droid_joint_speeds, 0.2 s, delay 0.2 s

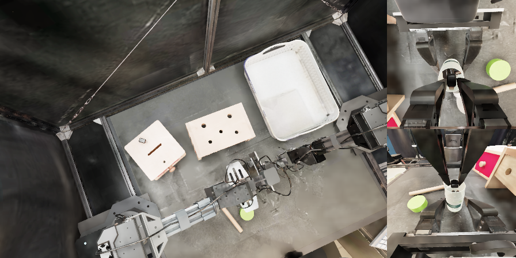R joints 0 31 36 0 -52 0, -6 69 37, -2 97 -25, 100 2 0, 46. L joints -3 7 18 2 57 0, -7 77 93, 0 -13 -99, -100 2 0, 14. Camera 77 207 1058, 15 -7 -99, -40 -92 0

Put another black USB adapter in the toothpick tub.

[0.00, 0.00, 0.00, 0.00, 0.00, 0.00, 0.99, 0.00, -0.01, 0.02, 0.00, -0.02, 0.00, 1.00]
